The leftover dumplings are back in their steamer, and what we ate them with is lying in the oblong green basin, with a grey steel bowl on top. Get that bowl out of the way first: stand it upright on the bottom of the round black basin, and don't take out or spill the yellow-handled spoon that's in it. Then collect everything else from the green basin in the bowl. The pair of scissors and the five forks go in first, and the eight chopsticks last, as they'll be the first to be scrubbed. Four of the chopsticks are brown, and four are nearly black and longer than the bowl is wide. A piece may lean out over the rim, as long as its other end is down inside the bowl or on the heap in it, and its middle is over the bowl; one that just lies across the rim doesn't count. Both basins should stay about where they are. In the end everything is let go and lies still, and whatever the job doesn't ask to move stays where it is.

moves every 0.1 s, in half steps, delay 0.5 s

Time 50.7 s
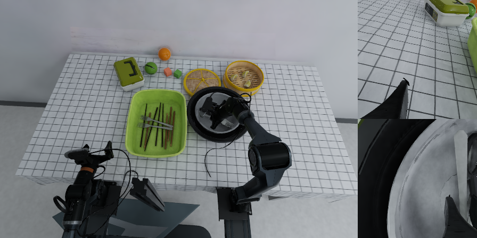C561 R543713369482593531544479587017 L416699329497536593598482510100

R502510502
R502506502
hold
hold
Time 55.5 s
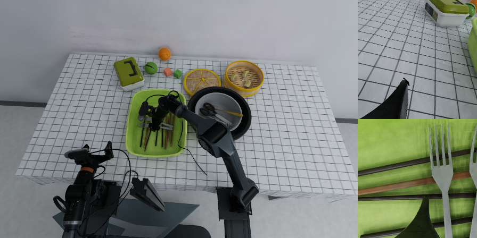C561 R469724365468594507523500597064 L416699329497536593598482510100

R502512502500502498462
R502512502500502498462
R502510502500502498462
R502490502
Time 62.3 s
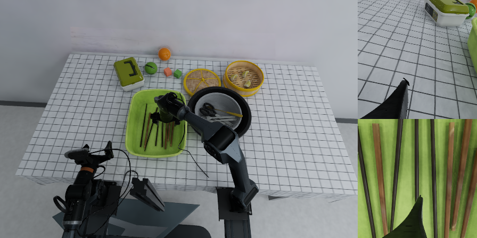C561 R488715361498600508600502496076 L416699329497536593598482510100

hold
hold
hold
R502534504498500498500
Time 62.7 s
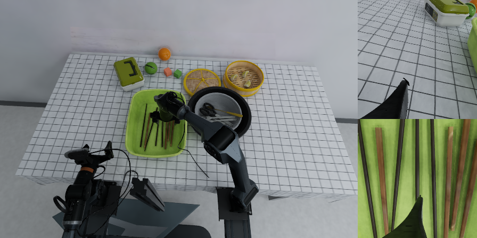C561 R488714361499600509600502496076 L416699329497536593598482510100

R506570508496500494500
R508588508496500494500
R506594508
R504562506
R500532506
R500514506
R502512504
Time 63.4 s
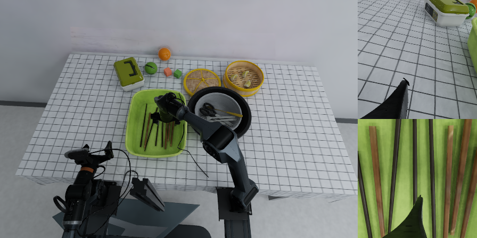C561 R489721361502600507600499496076 L416699329497536593598482510100

R504510504
R504508502
R504508504498502500460
R504508502498502500460
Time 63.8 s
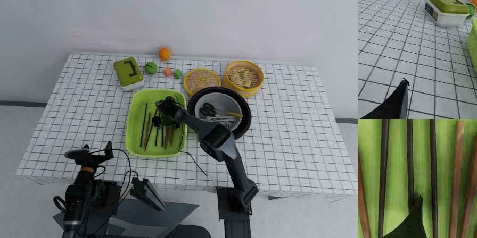C561 R489727362502600507600499496076 L416699329497536593598482510100

R504508502500502500460
R502508502500500500460
R502510502498500500469
R502508502498500500477
R502508502500500500477
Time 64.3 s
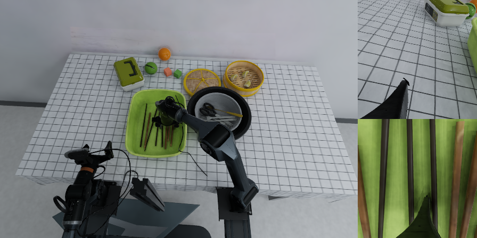C561 R489726362502600507600499496044 L416699329497536593598482510100

R502508502500500500477
R502488500
R502466500502500502490
R502436500
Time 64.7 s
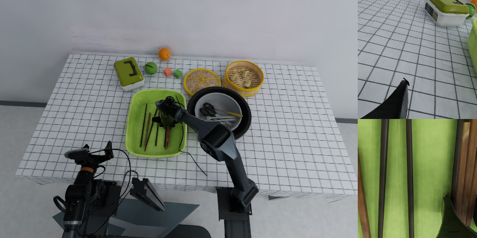C561 R489726362502600507600499496024 L416699329497536593598482510100

R500408502504500506490
R498418500506500506490
R496442500504500506490
R496468496
R498478496
R496480496
R496480498
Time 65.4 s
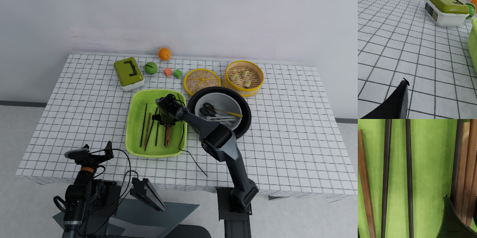C561 R490719363501600508600500495024 L416699329497536593598482510100

R496482498
R496486498
R498492498
R498496498
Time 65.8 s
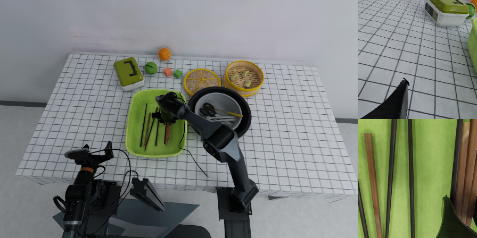C561 R490717363500600509600500495024 L416699329497536593598482510100

hold
hold
hold
R530466507508514504490
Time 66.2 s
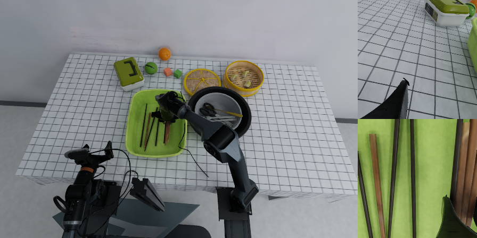C561 R489715363499600509600501495024 L416699329497536593598482510100

R563432513516528505490
R599400522524546509490
R622388535528556509490
R644408540526564505490
R658432541522566501490
R674468540516568495490
